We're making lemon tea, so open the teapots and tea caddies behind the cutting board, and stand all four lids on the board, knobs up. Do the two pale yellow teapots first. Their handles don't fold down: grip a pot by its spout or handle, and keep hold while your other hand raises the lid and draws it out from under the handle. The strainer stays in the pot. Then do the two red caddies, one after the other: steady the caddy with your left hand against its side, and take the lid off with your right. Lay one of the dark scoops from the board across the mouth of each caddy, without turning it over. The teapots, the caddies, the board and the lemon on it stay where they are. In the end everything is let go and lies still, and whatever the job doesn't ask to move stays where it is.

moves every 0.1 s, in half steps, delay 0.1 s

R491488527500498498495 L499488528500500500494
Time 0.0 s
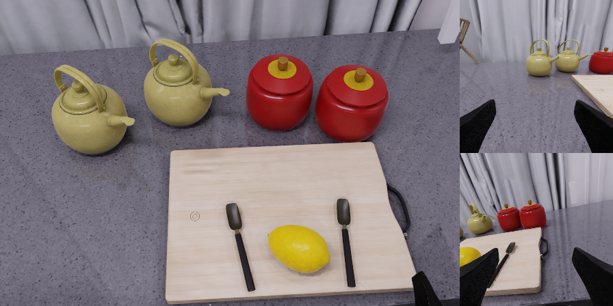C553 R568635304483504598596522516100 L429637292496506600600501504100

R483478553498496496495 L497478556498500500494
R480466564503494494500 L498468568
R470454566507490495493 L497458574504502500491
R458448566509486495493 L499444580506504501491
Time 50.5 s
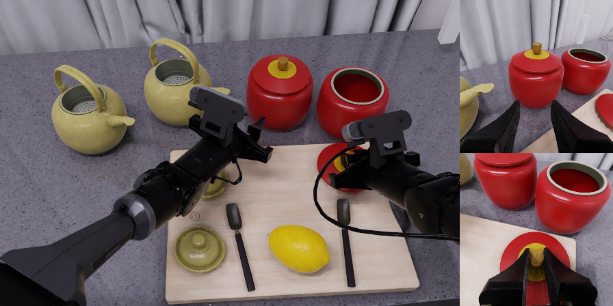C553 R546646359476562575595500530018 L505639374549530582586499449039

hold
hold
hold
hold
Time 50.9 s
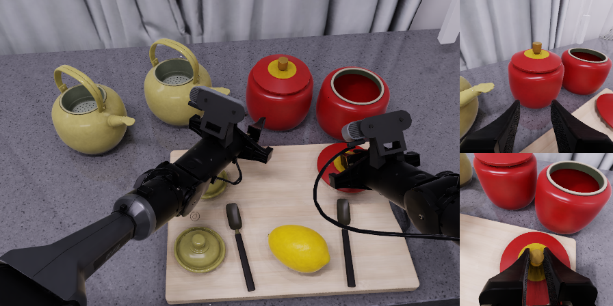C553 R546646359477562575595500530018 L505639374549530582586499449039

hold
hold
R500502500500500500523 L505506507
R500502500500500500523 L509514515
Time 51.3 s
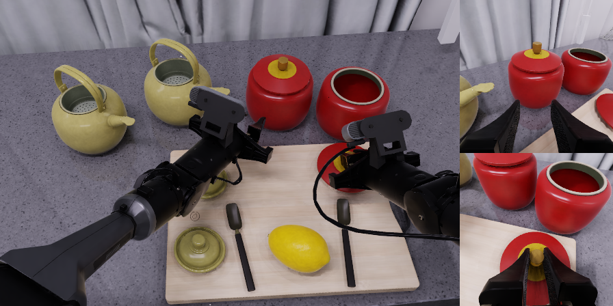C553 R546646359477562575595500530024 L505639374549531582586499449039

R502484496500500500516 L510514519
R503470492 L512508521
R499454492498498500500 L512498519
R495444493498496500500 L510494517
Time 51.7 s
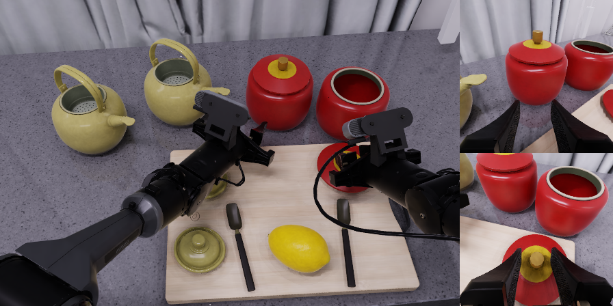C553 R546642359476561575595500530039 L507644377548533581586499449039

R477446510496490500500 L507488513
R460450524496486500500 L505484509
R464468523496488500500 L504480504
R457478526494486497500 L502480504
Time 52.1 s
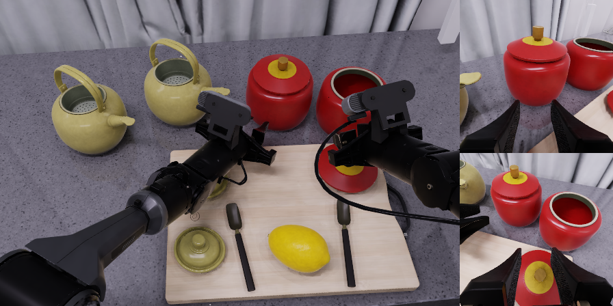C553 R541632363472560575593500536039 L507646378548533581586499449039

R451480534494484497500 L502478504
R448476537494484497500 L504480504
R448468539496482500500 L502482504
R450462540496480500500 L502486502
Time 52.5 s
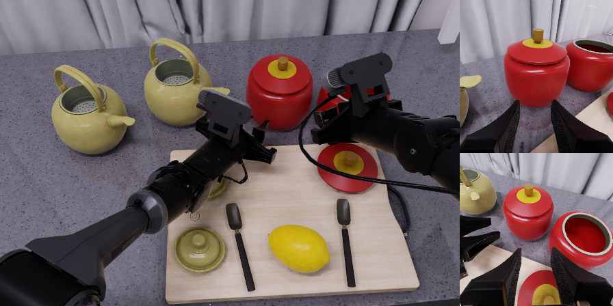C553 R534629370467561573591499542039 L507645378548532581586499449039

R463470527496484500500 L500490500
R469470527496484502500 L500494500
R475468534496484502500 L500494500
R480466540496484502500 L500496500
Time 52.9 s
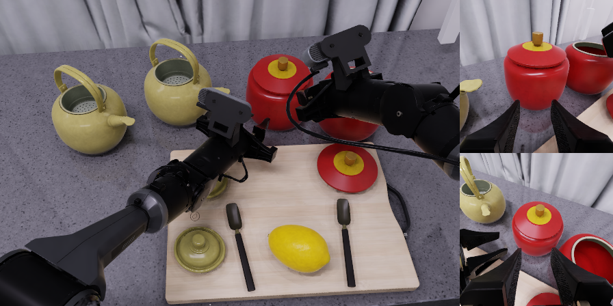C553 R527623378460561569586498551039 L507644379549531582586499449039

R486468539496486502500
R491470533496488502500
R493472528496488502500
R497476512498490502500
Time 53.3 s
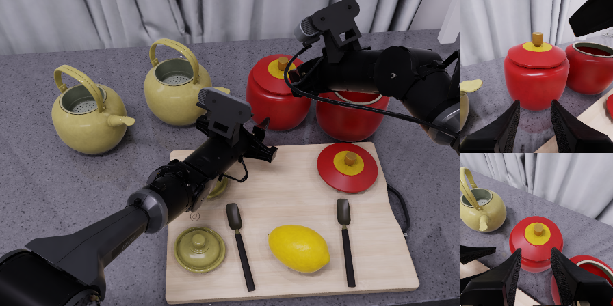C553 R525621386457562566583498556039 L507644379549531582586499449039

R497476506498490504500
R495474506498490504500
R496472502497492506500
R496474500497492506500
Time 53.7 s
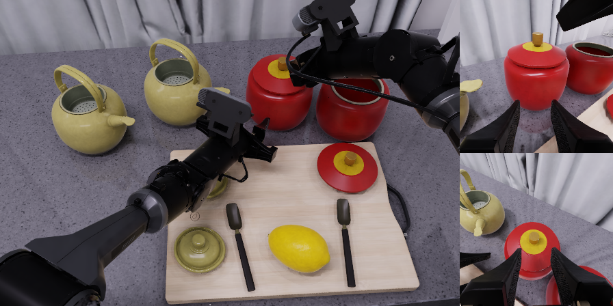C553 R524621391455563564580497559039 L507644379549531582586499449039

R494476497497492506500
R494474497500492504500
R492478495499492506500
R491480493499492506500
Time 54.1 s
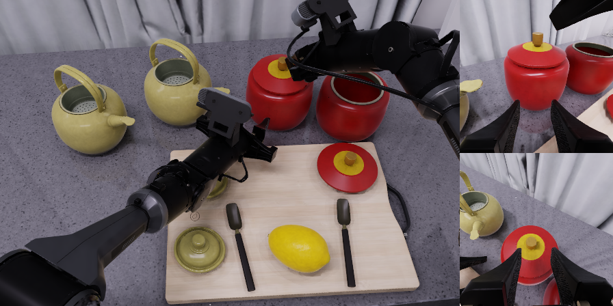C553 R524621394454563563579497561039 L507644379549531582586499449039

R491480489499492506500
R493476485499494506500
R495472484499494506500
R496468482499496506500
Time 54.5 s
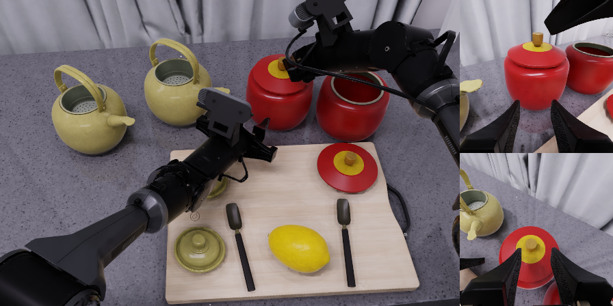C553 R523623395453563562578497562039 L507644379549531582586499449039

R498468482499496506500
R498470480499496506500
R497470484499496506500
R499474488
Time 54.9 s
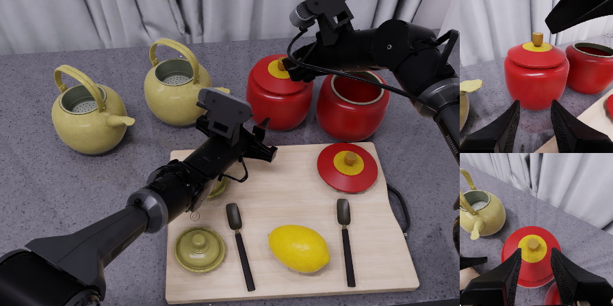C553 R523621394451563561577499563039 L507644379549531582586499449039

R499484492
R500494496
hold
hold
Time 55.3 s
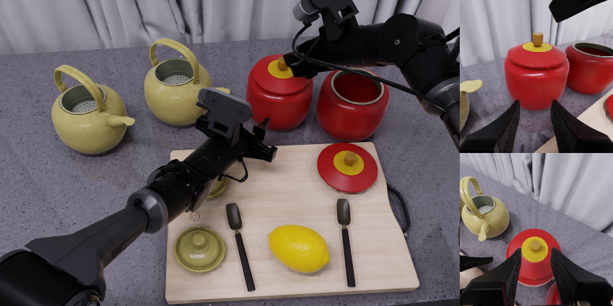C553 R523618393450562561577500564039 L507644379549531582586499449039

R500504500
R500504500
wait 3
R495516510 L505502509
R488528517 L510506517
R484538525 L514510521
R481538528 L512524521
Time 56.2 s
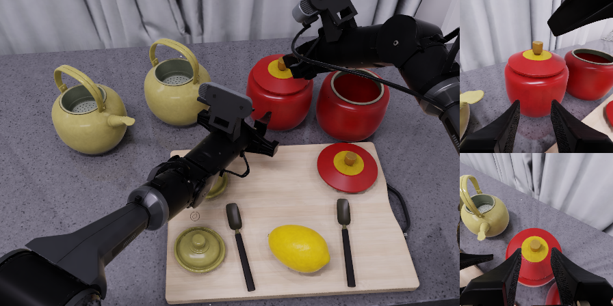C553 R522620393450562560577500564039 L508641380549528583586499449039

R480526524 L511532515
R480516520 L507530511494500503500
R482508518 L507528507
R482506518 L507524507
